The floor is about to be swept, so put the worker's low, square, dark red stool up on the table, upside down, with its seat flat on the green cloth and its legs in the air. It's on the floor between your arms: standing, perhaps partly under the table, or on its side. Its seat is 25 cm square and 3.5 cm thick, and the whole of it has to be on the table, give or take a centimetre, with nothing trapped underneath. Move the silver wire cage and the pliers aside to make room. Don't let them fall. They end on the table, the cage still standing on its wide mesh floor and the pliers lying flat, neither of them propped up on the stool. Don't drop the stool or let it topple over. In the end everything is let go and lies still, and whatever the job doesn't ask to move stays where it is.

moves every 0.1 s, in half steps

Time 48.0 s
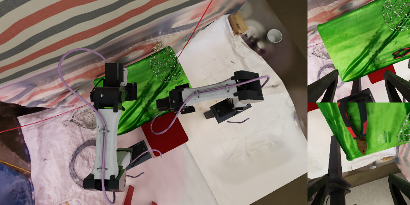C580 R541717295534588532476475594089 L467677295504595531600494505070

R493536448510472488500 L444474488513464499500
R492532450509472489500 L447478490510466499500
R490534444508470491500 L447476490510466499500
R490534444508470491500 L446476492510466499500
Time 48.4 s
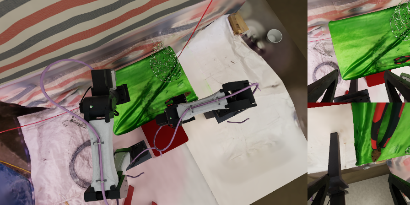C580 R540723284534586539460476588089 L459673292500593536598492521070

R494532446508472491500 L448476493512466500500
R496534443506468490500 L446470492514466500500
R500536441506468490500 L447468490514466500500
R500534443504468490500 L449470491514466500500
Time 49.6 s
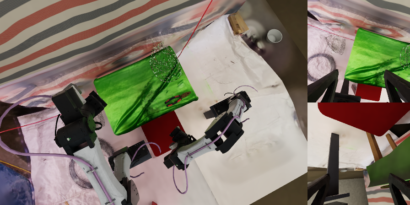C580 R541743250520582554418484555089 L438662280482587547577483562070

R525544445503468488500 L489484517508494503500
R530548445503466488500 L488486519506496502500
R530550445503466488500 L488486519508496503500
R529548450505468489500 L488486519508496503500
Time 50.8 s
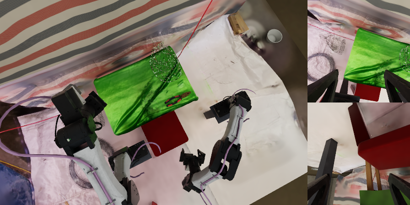C580 R554771223502580561400498506089 L438662280482587547576482562070

R517558492514464492500 L488486519507498504500
R518564502517462492500 L488486519507498504500
R514568509520460491500 L488486519507498504500
R508558510518464495500 L488486519507498504500
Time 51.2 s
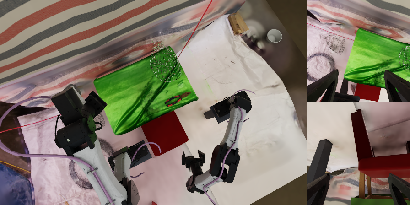C580 R557783220494577563401502489089 L438662280482587547576482562070

R506564520522462495500 L488486519507498504500
R505562527523462493500 L489486517507498504500
R498560525522464495500 L489490517505498503500
R496552536522468495500 L491496514
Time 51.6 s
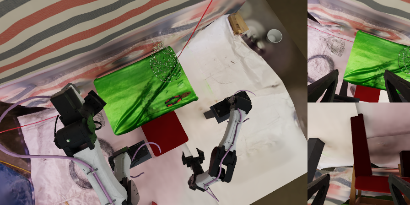C580 R558794221487574566404507474089 L437660281481585549576482562070

R494538539521474497500 L494498510
R492528535517478499500 L494498510
R491522532516480501500 L495498508
R492518528516482501500 L495498508
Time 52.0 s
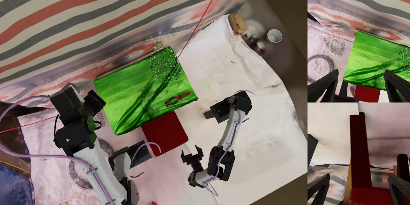C580 R557799224482571568406509466089 L437660281481585549576481562070

R495516527514484500500 L495498508
R496514528514486500500 L495498508
R498512529514488500500 L495498508
R497512531514488500500 L495498508
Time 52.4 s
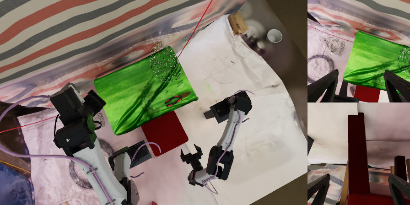C580 R557802225480570568408510462089 L437660281481585549576481562070

R498512529514488500500 L495500508
R499506528514490500500 L495498508
R499500523513492501500 L494500506
R499496521512494500500 L494498506
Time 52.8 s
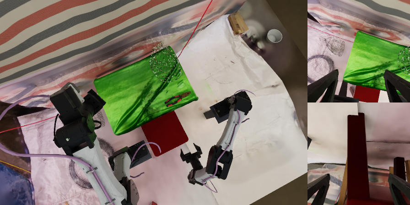C580 R556804226479570568409511461089 L437660282481585549576481562070

R501494522512494500500 L497500505
R499494523512494500500 L497500505
R501494524513494501500 L497500505
R501494524513494501500 L497500505
R501494524513496501500 L497500505
R501494524512496500500 L497500505
R503494525513496501500 L497500505
R505494527514496500500 L497500505
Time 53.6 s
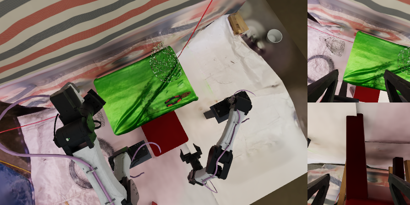C580 R556804225478570568409510460089 L437660282481585549576481562070

R503494525514496500500 L497500505
R503494528514496500500 L496500502
R504492531514496500500
R506492532514496500500
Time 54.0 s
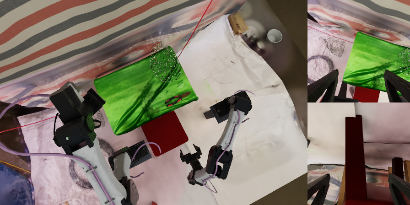C580 R556805225478570568409510460089 L437660282481585549576481562070

R506492532514496500500
R505492529514496500500
R502492527514496500500
R503492525514496500500
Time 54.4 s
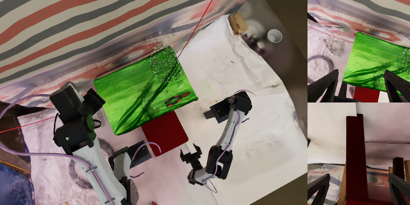C580 R556805225478570568409510460089 L437660282481585549576481562070

R503492525514496500500
R505490529514496500500
R506490532514496500500
R506490532515496498500
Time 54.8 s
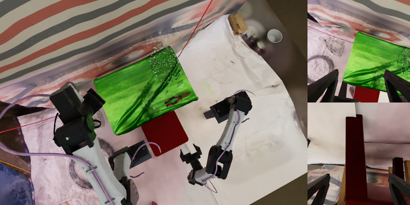C580 R556805225478570568409510460089 L437660282481585549576481562070

R505490529514496500500
R503490525514496500500
R503490525514496500500
R497506546514494500500
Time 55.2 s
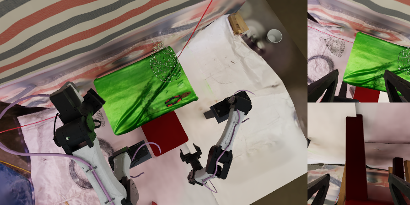C580 R556805225478570568409510460089 L437660282481585549576481562070

R491522570514492500500
R488534582514492500500
R482536576512492500500
R478532557508494503500
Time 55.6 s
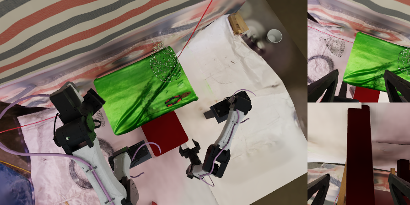C580 R555810233478569569409512459089 L437660282481585549576481562070

R486522541508492503500
R492518540511492502500
R497514543512492500500
R499514547512494500500
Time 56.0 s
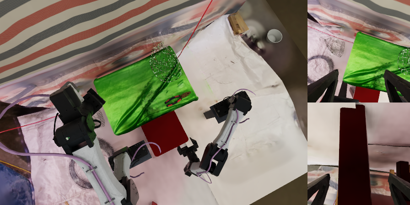C580 R553813235477570568410510458089 L437660282481585549576481562070

R500512545513494499500
R497510546512496500500
R498510544512496500500
R498508544514496500500
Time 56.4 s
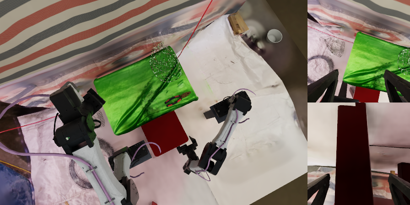C580 R552815237477570567410510458089 L437660282481585549576481562070

R502506542514494500500
R503502537514494500500
R503498533512494500500
R502496530512496500500
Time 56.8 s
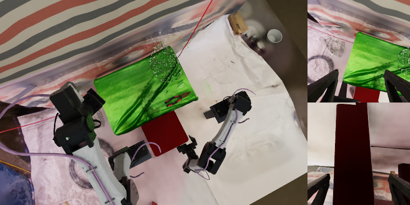C580 R552817239476570568410510458089 L437660282481585549576481562070

R504494531513496499500
R503492528513496499500
R503492528513496499500
R503492528513496499500
R503492528512496500500
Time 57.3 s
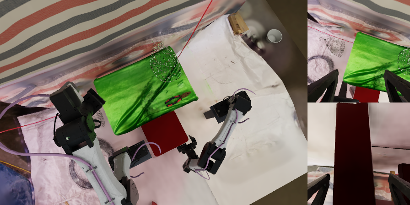C580 R552817239476570568410510457089 L437660282481585549576481562070

R503492528512496500500
R505494527512498500500
R502494520510498499500
R502494520510498499500
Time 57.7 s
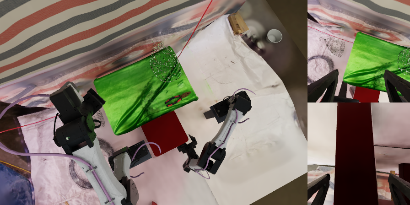C580 R552817240476569568410511457089 L437660282481585549576481562070

R502494520510498499500
R505494522510498499500
R505494522510498499500
R505494522510498499500
R505494522510498499500
R505494522510498499500
R505494522510498499500
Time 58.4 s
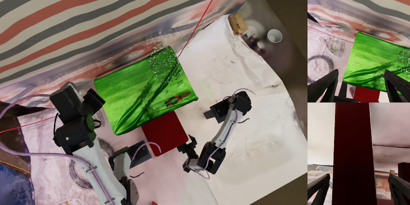C580 R551817240475568569410510457089 L437660282481585549576481562070

R506496520508498498500
R505496515507500497500
R504496509
R503496507
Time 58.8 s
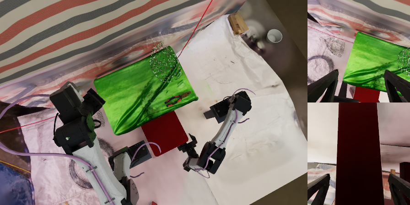C580 R552816242475567570411512457089 L437660282481585549576481562070

R501496506
R501496506
R501496506503500499460
R501498506503500499460
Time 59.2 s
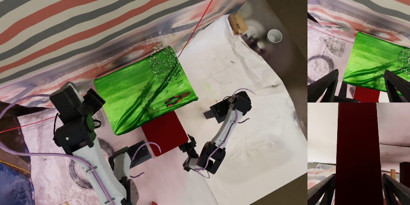C580 R552816242475567570411512457060 L437660282481585549576481562070

R502498504503500499460
R504498505503500499460
R502500504500502500460
R501500503500502500460
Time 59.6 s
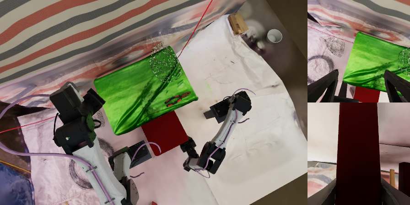C580 R552816242475566570411513456045 L437660282481585549576481562070

R501500503500502500460
hold
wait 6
R497474498503500507490 L500500500500500500520
R494448491507498511490 L500500500500500500520
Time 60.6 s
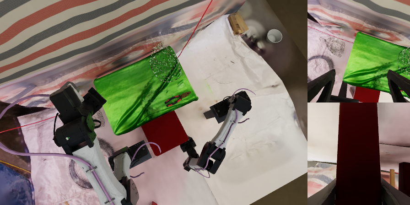C580 R552816243475566571411513456045 L437660282481585549576481562084

R490432486508496517490 L500500500500500500510
R482414477510496521490
R494402454509494520490
R506392430506492520490
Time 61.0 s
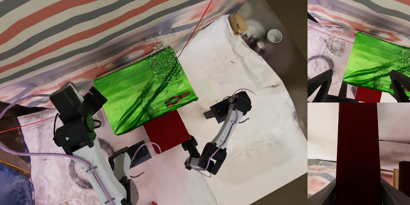C580 R556814244477565573411515457045 L437660282481585549576481562089

R517384414504492519490
R509394425504494519490
R516396437504496519490
R526394448504498519490
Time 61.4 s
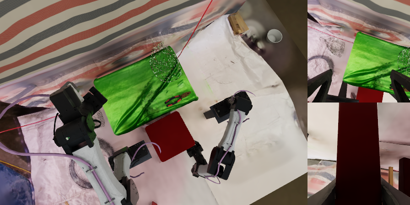C580 R562808235474567570412514455045 L437660282481585549576481562089

R538386451504500517490
R527394458505498518490
R521392445499492521490
R517390435494488525490
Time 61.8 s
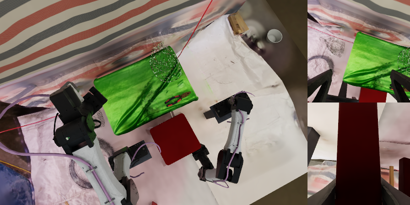C580 R570801230474568569412514454045 L437660282481585549576481562089

R523384430490486527490
R513398435492488528490
R512396432486484529490
R512392436484484533490
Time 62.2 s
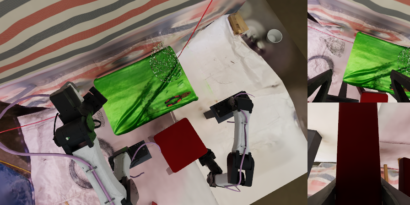C580 R576794222468571562415507448045 L437660282481585549576481562089

R516384434481482533490
R519378422475480536490
R519374415468476539490
R513378420470478540490
